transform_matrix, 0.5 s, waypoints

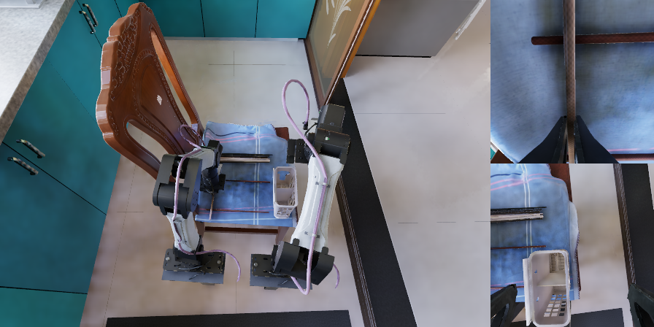R 282 -201 311, 46 -1 -89, -3 -100 0, 90. L 267 117 19, -10 0 -99, -1 -100 0, 5. Camera -140 -36 970, 50 3 -87, 6 -100 0
right matrix: 0.885 -0.025 0.465 0.282 -0.024 -1.000 -0.009 -0.201 0.465 -0.003 -0.885 0.311; gripper: 0.090
left matrix: 0.994 -0.011 -0.104 0.267 -0.011 -1.000 -0.003 0.117 -0.104 0.004 -0.995 0.019; gripper: 0.005

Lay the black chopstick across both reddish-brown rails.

right matrix: 0.885 -0.025 0.465 0.282 -0.023 -1.000 -0.009 -0.201 0.465 -0.003 -0.885 0.311
left matrix: 0.994 -0.007 -0.107 0.267 -0.007 -1.000 -0.003 0.117 -0.107 0.004 -0.994 0.019; gripper: 0.020
